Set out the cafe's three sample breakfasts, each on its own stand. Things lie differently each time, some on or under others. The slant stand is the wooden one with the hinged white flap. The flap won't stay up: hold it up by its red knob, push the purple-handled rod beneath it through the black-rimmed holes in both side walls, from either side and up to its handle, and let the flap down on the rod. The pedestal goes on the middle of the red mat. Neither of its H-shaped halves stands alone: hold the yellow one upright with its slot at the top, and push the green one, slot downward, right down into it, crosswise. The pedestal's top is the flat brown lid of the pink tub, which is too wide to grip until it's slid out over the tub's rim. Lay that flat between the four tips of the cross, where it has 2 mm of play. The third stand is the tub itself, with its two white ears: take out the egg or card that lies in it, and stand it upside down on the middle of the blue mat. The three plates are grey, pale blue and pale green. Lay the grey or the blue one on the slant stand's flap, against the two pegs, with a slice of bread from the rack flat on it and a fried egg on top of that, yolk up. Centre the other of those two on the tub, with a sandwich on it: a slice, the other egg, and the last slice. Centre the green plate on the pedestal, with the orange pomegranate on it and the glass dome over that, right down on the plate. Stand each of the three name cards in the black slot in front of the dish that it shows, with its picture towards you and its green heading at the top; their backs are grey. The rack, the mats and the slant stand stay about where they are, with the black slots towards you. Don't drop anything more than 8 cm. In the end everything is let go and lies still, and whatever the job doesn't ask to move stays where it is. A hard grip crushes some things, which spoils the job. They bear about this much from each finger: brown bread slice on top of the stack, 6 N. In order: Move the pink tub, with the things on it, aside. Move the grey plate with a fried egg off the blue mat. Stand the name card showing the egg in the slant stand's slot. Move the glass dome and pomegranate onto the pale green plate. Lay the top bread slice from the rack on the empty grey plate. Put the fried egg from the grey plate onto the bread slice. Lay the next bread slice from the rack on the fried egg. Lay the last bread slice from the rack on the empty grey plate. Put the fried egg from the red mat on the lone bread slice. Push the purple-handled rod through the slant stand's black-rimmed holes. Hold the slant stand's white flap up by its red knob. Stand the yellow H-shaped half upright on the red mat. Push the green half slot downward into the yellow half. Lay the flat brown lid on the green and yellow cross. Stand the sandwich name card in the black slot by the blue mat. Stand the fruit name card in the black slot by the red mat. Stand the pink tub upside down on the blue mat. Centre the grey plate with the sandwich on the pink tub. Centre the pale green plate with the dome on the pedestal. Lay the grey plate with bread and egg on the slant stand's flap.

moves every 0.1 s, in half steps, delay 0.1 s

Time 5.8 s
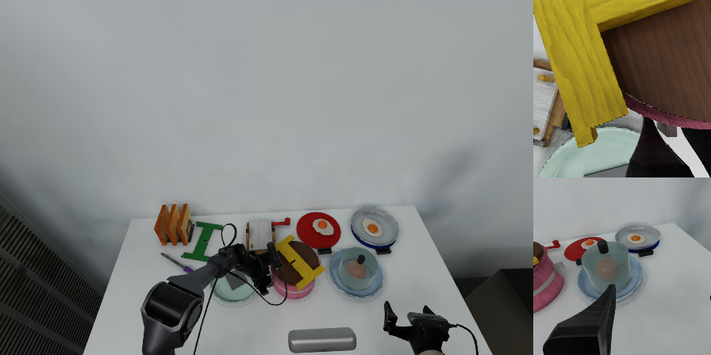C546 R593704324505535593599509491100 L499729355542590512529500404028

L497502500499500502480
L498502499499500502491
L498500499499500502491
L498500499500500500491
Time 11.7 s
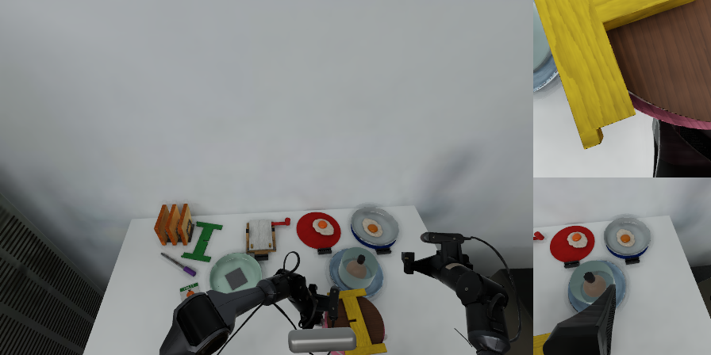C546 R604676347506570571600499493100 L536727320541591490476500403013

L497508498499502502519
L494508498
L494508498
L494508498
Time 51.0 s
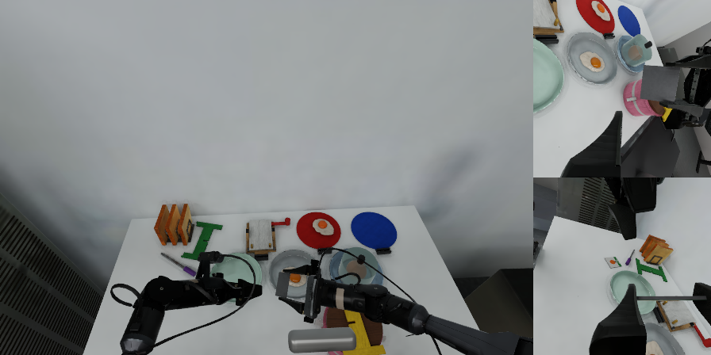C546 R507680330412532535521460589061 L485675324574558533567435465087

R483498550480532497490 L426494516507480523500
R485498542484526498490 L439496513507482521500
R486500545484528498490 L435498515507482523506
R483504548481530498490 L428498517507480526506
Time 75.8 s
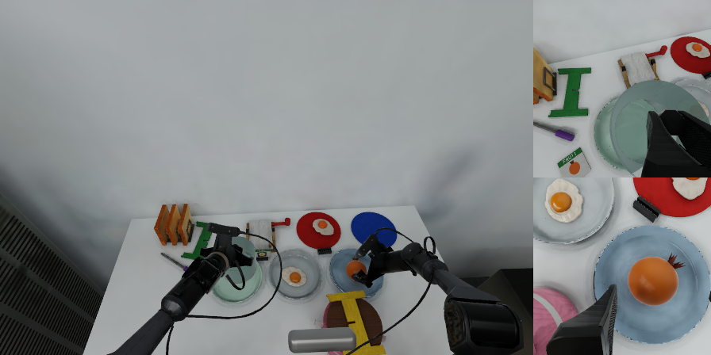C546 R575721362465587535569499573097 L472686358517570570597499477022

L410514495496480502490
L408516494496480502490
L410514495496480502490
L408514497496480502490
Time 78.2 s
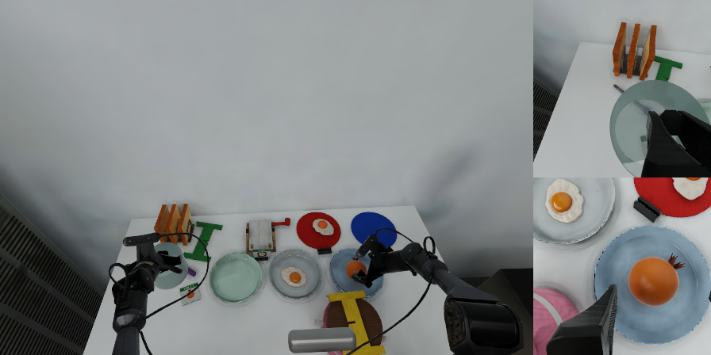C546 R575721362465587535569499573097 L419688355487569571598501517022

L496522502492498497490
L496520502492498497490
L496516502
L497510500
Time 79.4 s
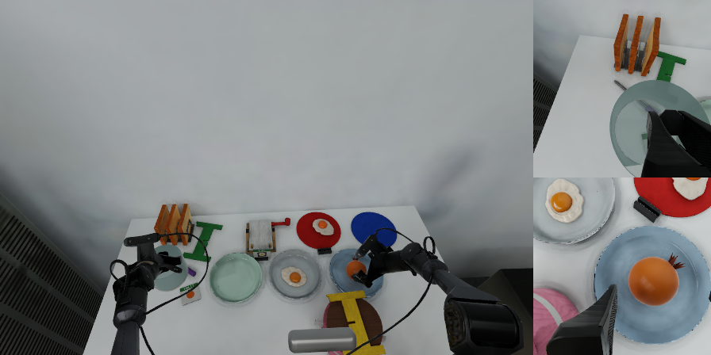C546 R575721362464587535569499573097 L418691355487571569598500518022

R484556510500500503500
R487558510
R491548508
R492540507
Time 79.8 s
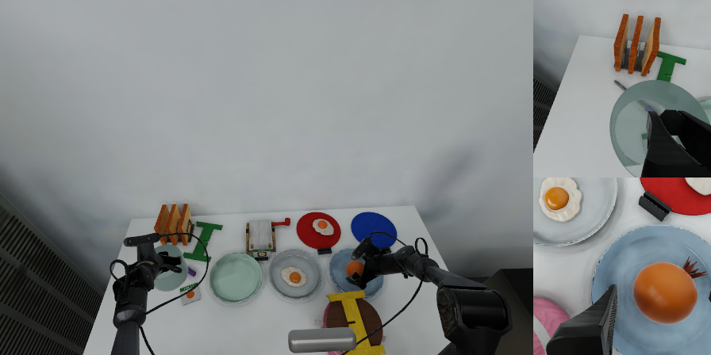C546 R572728364462586534568501573097 L418691355487571569598500518022

R498526503
R500516497
R501508496
R502508494
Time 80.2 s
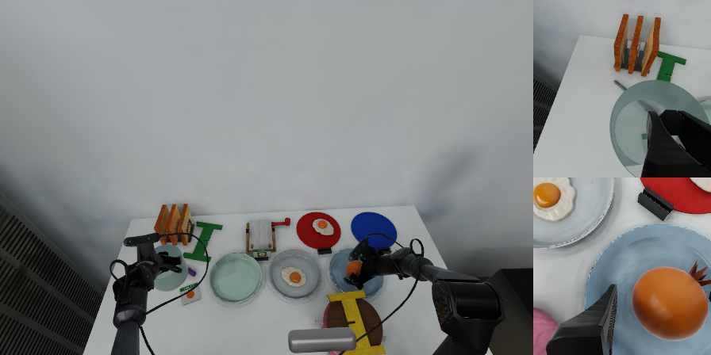C546 R571732365463586535568500573097 L418691355487571569598500518022

R502508494
R504508495
R504506495498500499495
R502502497498500499495
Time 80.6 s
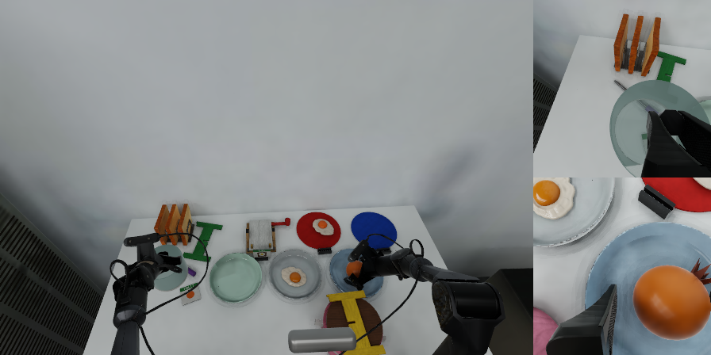C546 R571732365463586535569500573097 L418691355487571569598500518022

R501502498500500500492
R501502498500500500492
R501500498500500500492
R502500501500502500492
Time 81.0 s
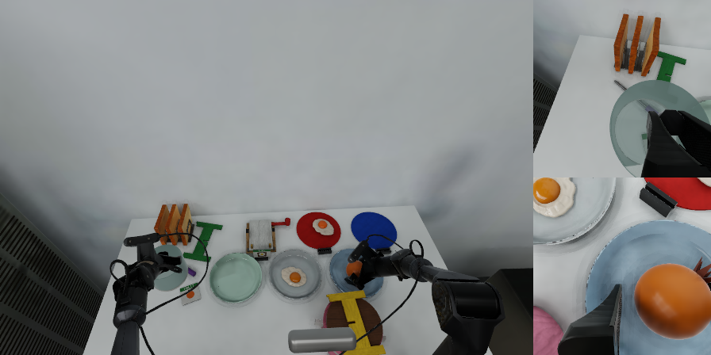C546 R571733365463586535568500573086 L418691355487571569598500518022

R502500501500502500492
R502498501500502500492
R500500500500500500492
R500500500500500500492
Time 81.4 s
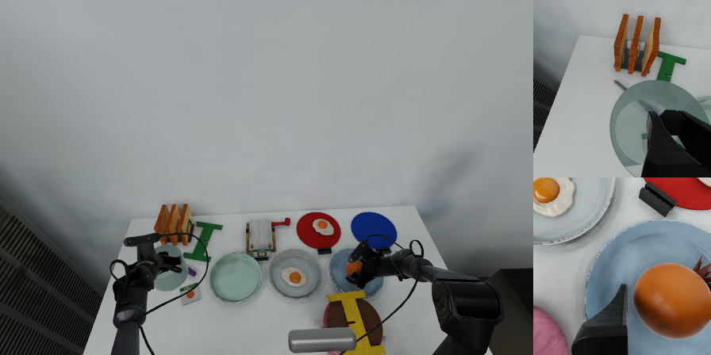C546 R571733365463586535568499573075 L418691355487571569598500518022

R500498500500500500492
R500498500500500500492
R500500500500500500492
R500500500500500500495
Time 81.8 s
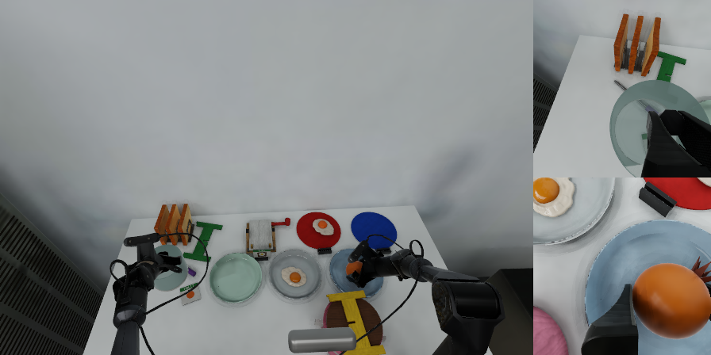C546 R571733365463586535569499573068 L418691355487571569598500518022

R500498500500500500495
R500488500500500500506
R500476500
R500448500
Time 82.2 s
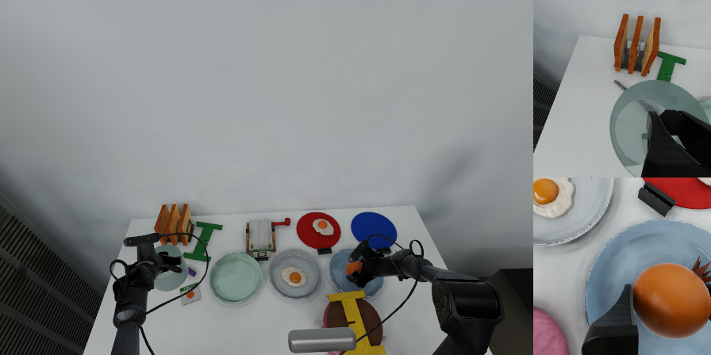C546 R572732364464586535569500572067 L418691355487571569598500518022

R500424503
R501438506
R500462503
R500484503
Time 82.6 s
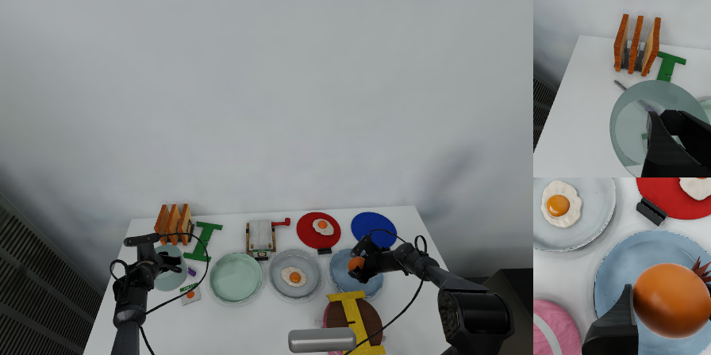C546 R572725364464587534569500572067 L418691355487571569598500518022

R499488504
R498488506
R498488506
R501490506
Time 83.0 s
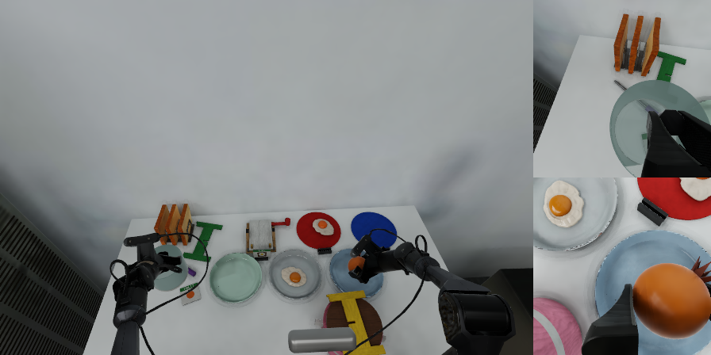C546 R572724364464587534569500573067 L418691355487571569598500518022

R500492503
R499496502
hold
hold
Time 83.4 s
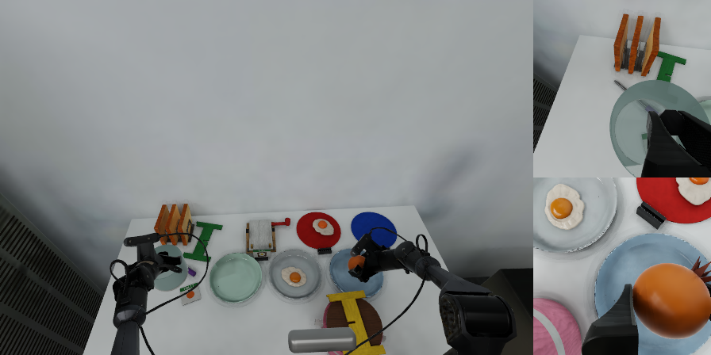C546 R571723365463586535568500573067 L418691355487571569598500518022

hold
R473492499501496498500
R443484498501492498500
R427480499501490498500
R419482500501490498500
R417486499501490498500
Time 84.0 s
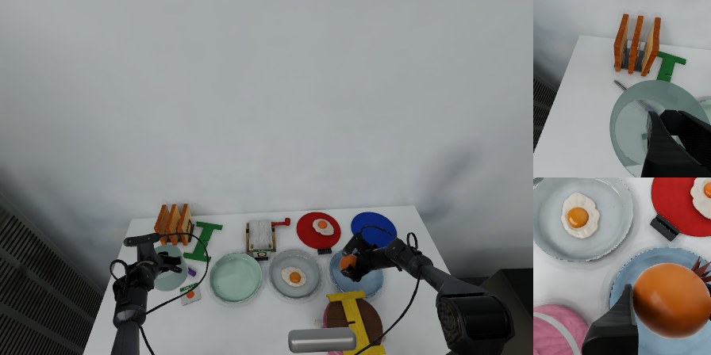C546 R563721364462587532565500576067 L418691355487571569598500518022

R419490500503490500500
R418494502503490500500
R416500503500490500500
R418502502500492500500
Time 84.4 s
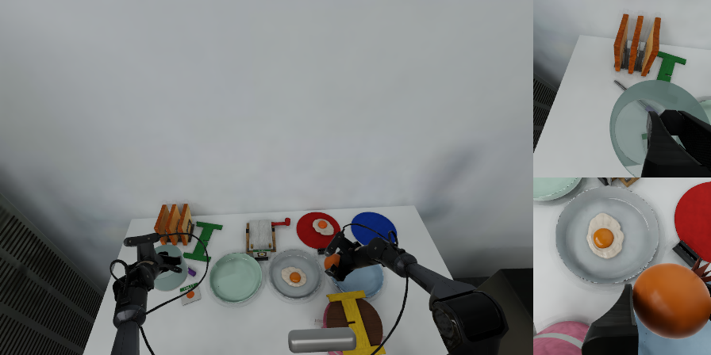C546 R549718363460586530559500581067 L418691355487571569598500518022

R418504502501490498500
R415504502501490498500
R418506502501490498500
R416506503501490498500
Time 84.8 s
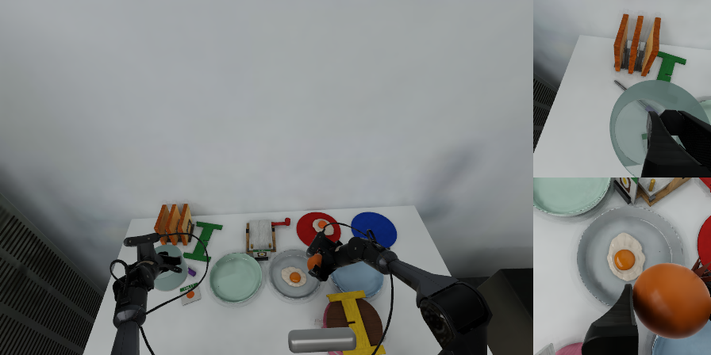C546 R535717363458587527554500584067 L418691355487571569598500518022

R415506502501490498500
R418506502501490498500
R414508499500490500500
R413510498500488500500
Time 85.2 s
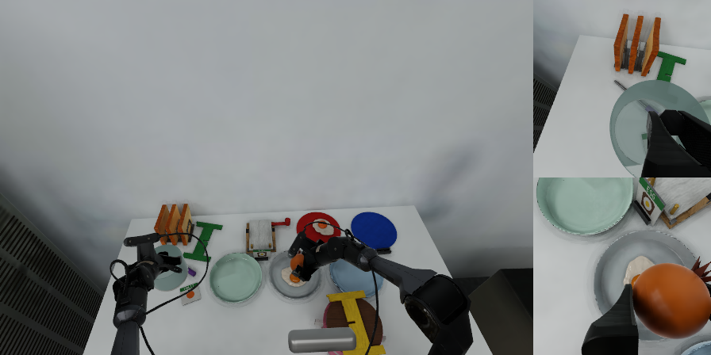C546 R521717363457587525548499588067 L418691355487571569598500518022

R417510496500488500500
R415510495500488500500
R412512495498488499500
R415512495498488499500
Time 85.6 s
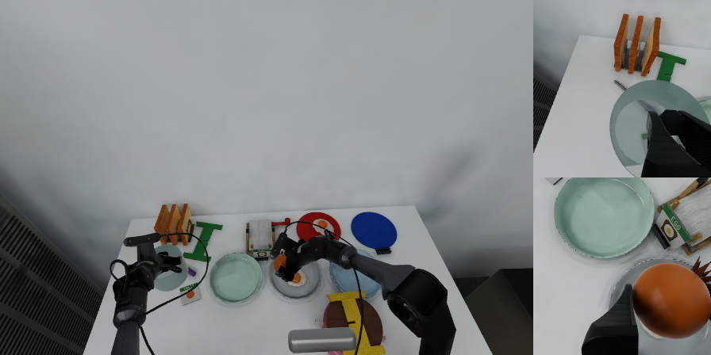C546 R507718363455586522542499591067 L418691355487571569598500518022

R417514493500488497500
R415514495500488497500
R417516493501488498500
R417518493500488500500
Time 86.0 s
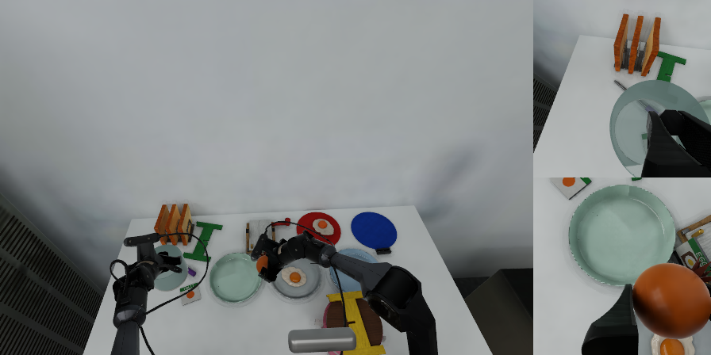C546 R493719362454587519536499593067 L418691355487571569598500518022

R417518493500488500500
R421518494498488499500
R445514495498492499500
R457516494500494497500
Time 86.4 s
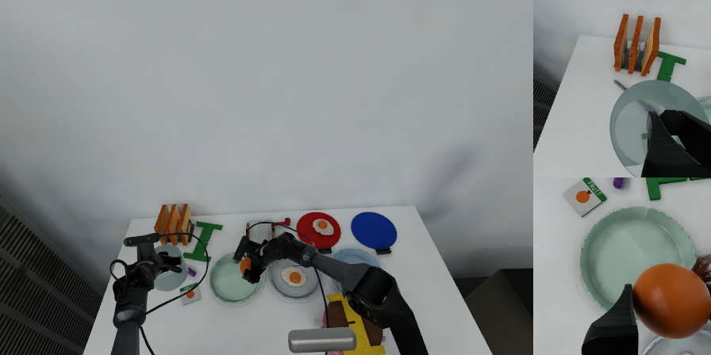C546 R480721362453587516530499595067 L418691355487571569598500518022

R461516495501494498500
R460518496501494498500
R465516496
R472516496500496500500
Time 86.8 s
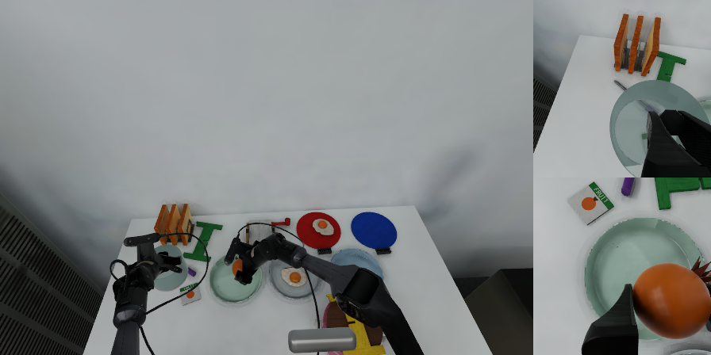C546 R474723362453587514527499596067 L418691355487571569598500518022

R477514497
R477512497500496500500
R478510496
R477510494
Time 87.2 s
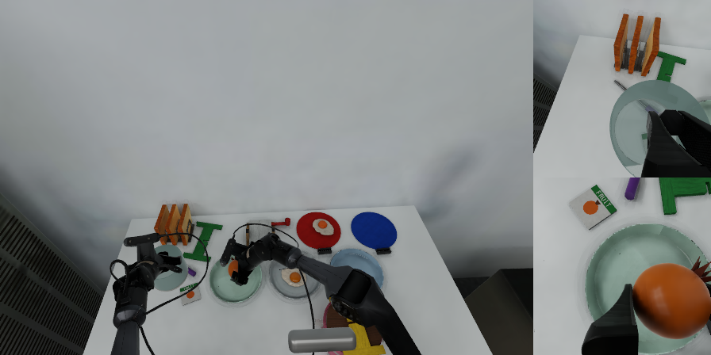C546 R471724362453587513526499597067 L418691355487571569598500518022

R481510495500496500500
R487510495
R492508497
R494506498
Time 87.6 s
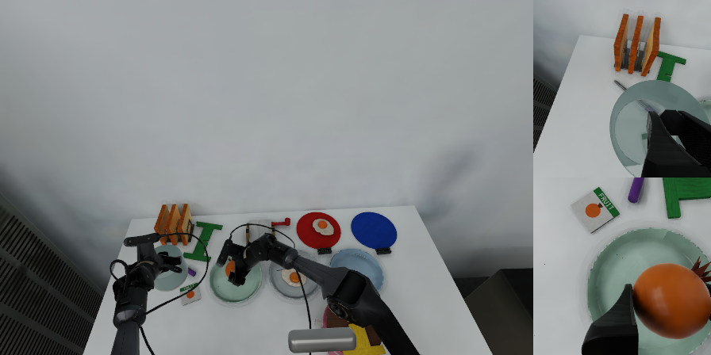C546 R469725362453587513525499597067 L418691355487571569598500518022

R494506498
R494506498
R495504496
R495502496
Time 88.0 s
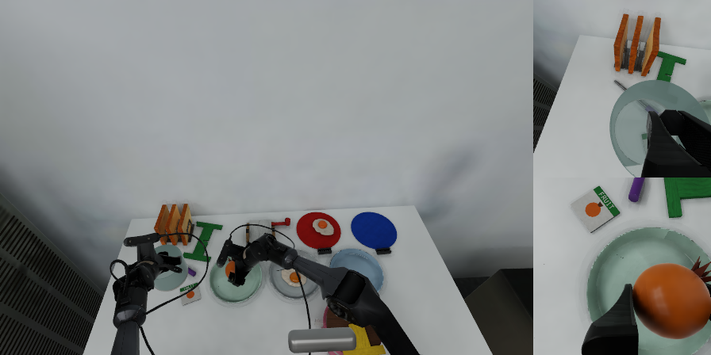C546 R468726362453587512524499597067 L418691355487571569598500518022

R496500499
hold
hold
hold
hold
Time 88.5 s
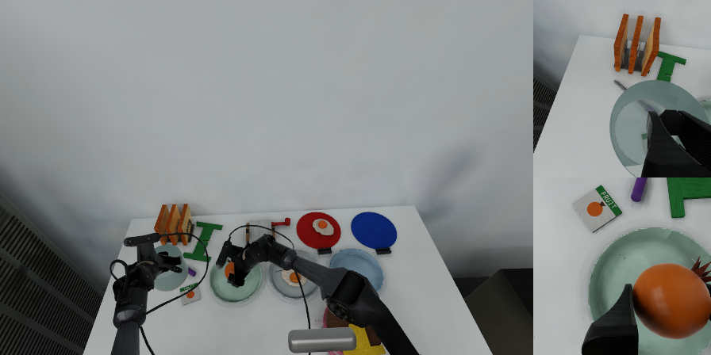C546 R468726361453587512524499597067 L418691355487571569598500518022

hold
hold
R502510497
R502518494
R502526491
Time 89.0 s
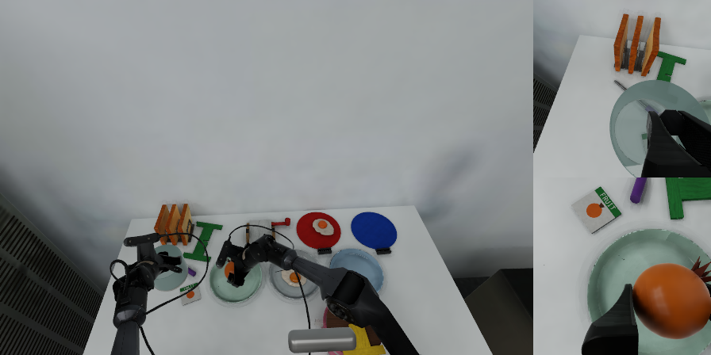C546 R468726361452587513524498597067 L418691355487571569598500518022

R502518491
R502516491
R502518491
R502520491
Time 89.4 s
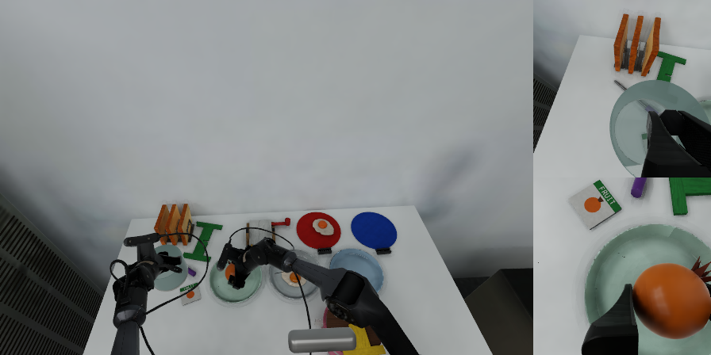C546 R468729361452587514524498597067 L418691355487571569598500518022

R501520493
R501522493
R501518493
R503514492
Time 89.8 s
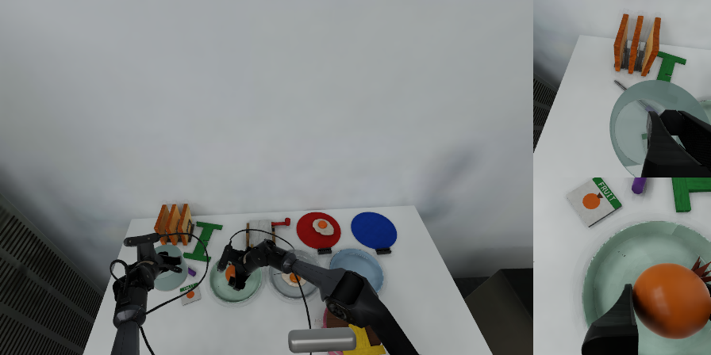C546 R468731361452587514524497597067 L418691355487571569598500518022

R503510492
R502508494
R501506493
R502506494
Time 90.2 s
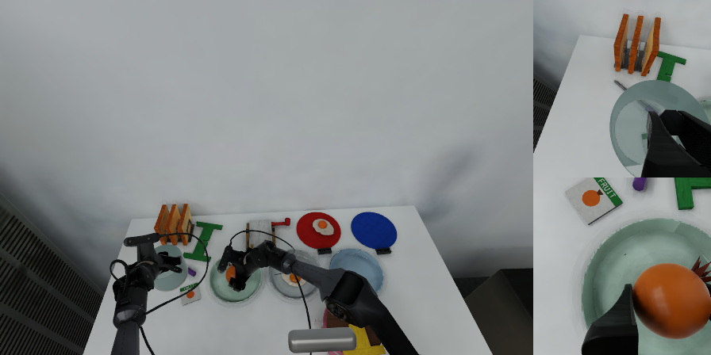C546 R468732361452587514523497597067 L418691355487571569598500518022

R502506494497500500527
R501504496499500502527
R501500498499500502516
hold
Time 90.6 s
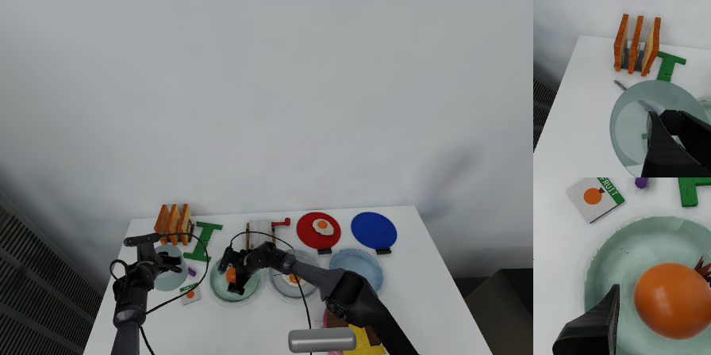C546 R468733360452587513524499597092 L418691355487571569598500518022

R502496501
hold
R502496501
hold
hold
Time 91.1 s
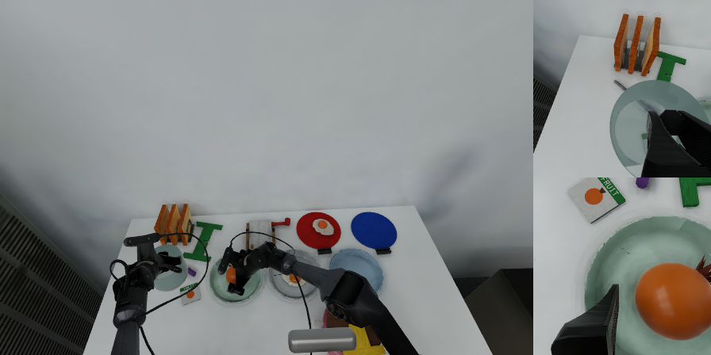C546 R468733360452587513524499597093 L418691355487571569598500518022

hold
hold
hold
R510482500 L530490503500516500490
R518460499 L559480508500530500490
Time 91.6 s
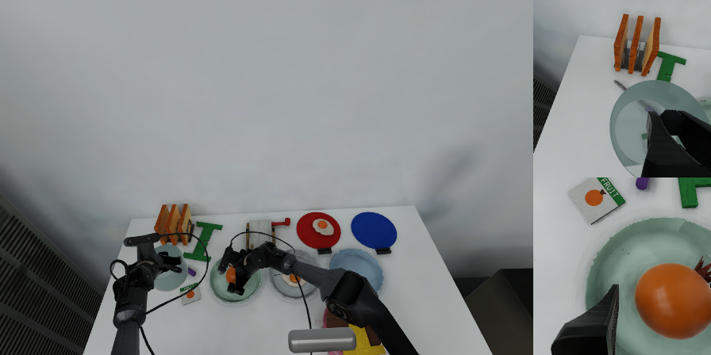C546 R468732360452587513524499597093 L418691355487571569598500518022

R516462500 L556480506502528501490
R530454498501506498500 L566484506503532500490
R544448496501510498500 L572486505503536500490
R544456496501510498500 L565486505503532500490
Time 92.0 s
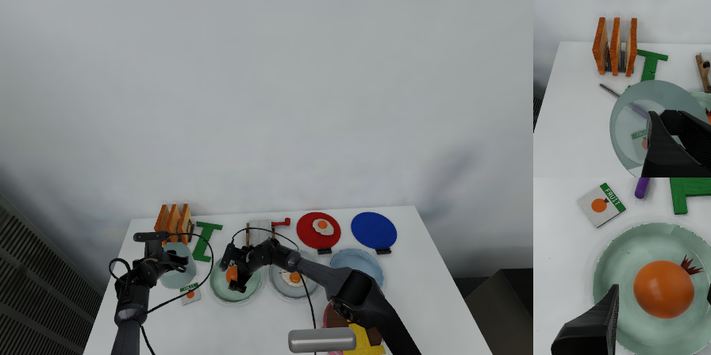C546 R471725359451586513524499597093 L426690356498572570600500503022

R554460502504516501500 L562486505503532500490
R567466502504520501500 L562490505503530500490
R577464502506524502500 L566492506500534500490
R580462504508526503500 L569496506500534500490
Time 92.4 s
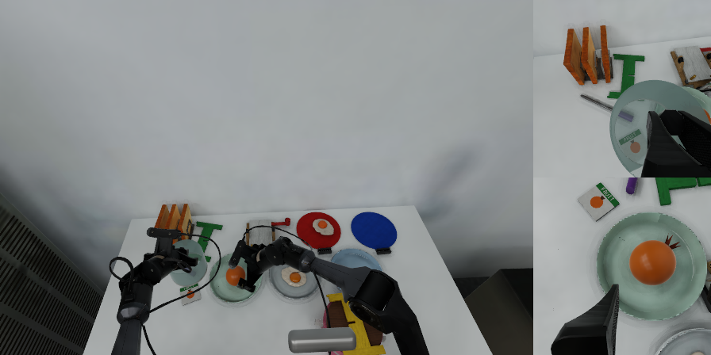C546 R480718357452586517532499595093 L436688358509571570599501486022

R579462506508528503500 L570500504498534499490
R580462504508528503500 L570504504498534499490
R582464503506528505500 L570506504498534499490
R583466504506526505500 L570508504500534497490
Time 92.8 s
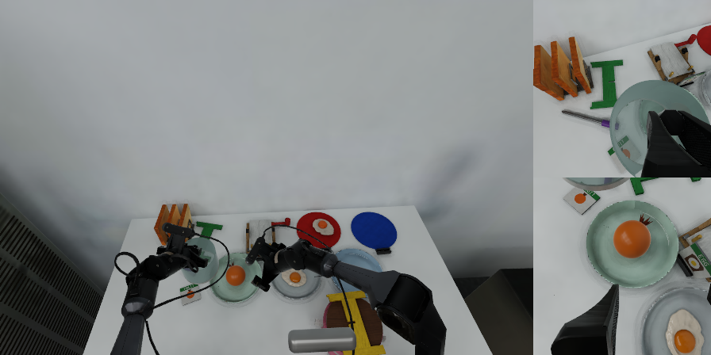C546 R494711356454585526545497589093 L445688359521571567595501469022

R583468504508526503500 L570508504500536497490
R555478507506518502500 L550504501498526496490
R555478505506520502500 L551506499497526498490
R563476504506522502500 L557508499497528498490
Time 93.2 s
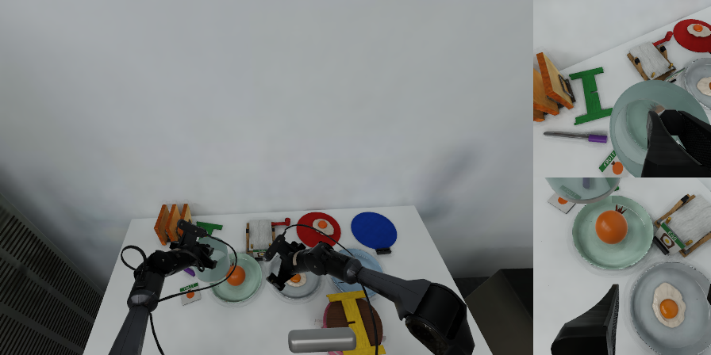C546 R506706355456583534556496583093 L454689360532571563589501454022

R580472502506526502500 L568510500497532498490
R556480506506518502500 L552508498498524496490
R558480504506518502505 L554512496498526496490
R564478502506520502505 L558518497498528496490
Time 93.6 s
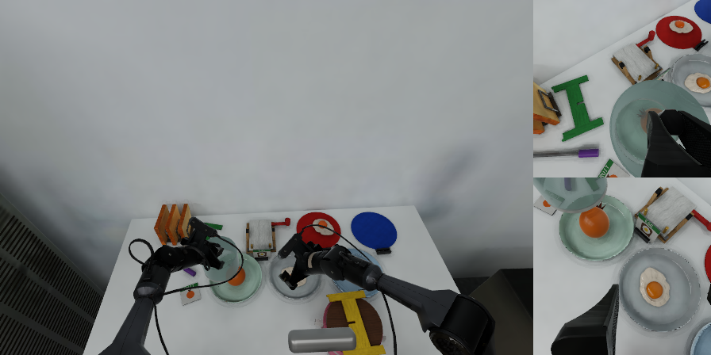C546 R516702354459582540565495575094 L461690362540571558582501443022

R578472500506526502500 L570524499498534496490
R556480503504518501500 L554518496498526496490
R559482503504518501500 L535508494498516496490
R568482500503520500500 L519500492498508496490
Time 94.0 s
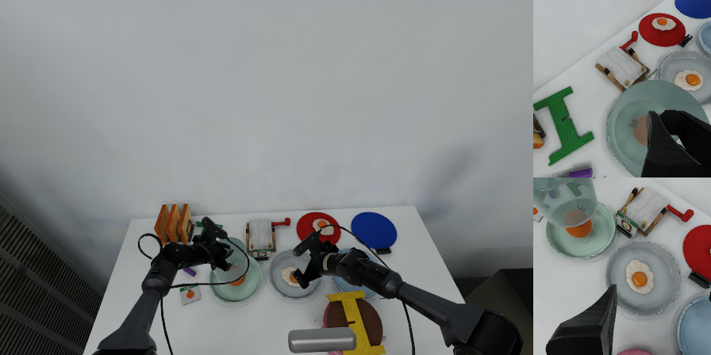C546 R527697354462580547574495567097 L468694362547571553574501432022

R584478497504526501500 L515498491498506496490
R560484498503518500500 L515500491498504496490
R561484500503518500500 L516500490497504498490
R570484499503520500500 L513500490
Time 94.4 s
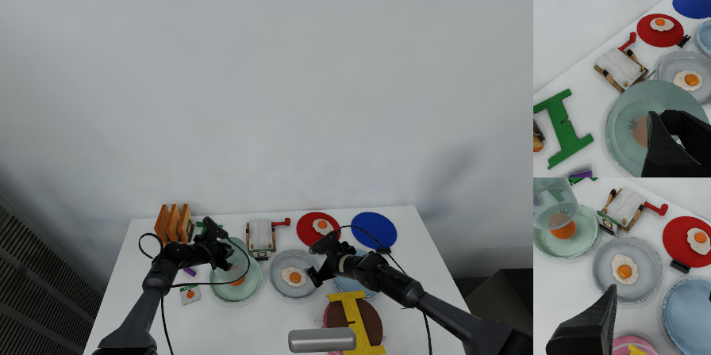C546 R537693353467578552581495559097 L469693363548571552573502432022

R584480497503526500500 L509500492
R560486498501518498500 L504500495
R562486498501518498500
R571484497503520500500
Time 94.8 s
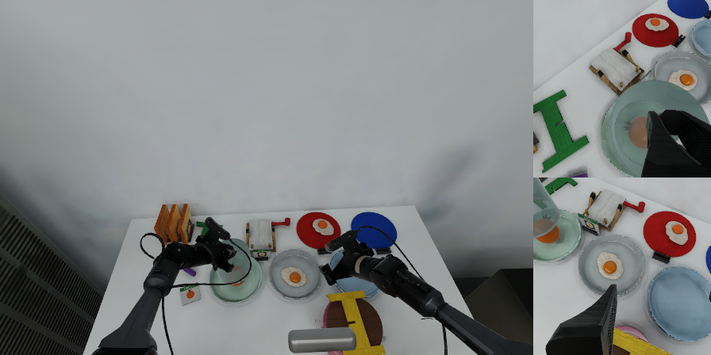C546 R548690352472577557587496549097 L470694362549571551572500430022

R585480495503524500500
R587478492503526500500
R587480492503526500500
R587480492502526501500
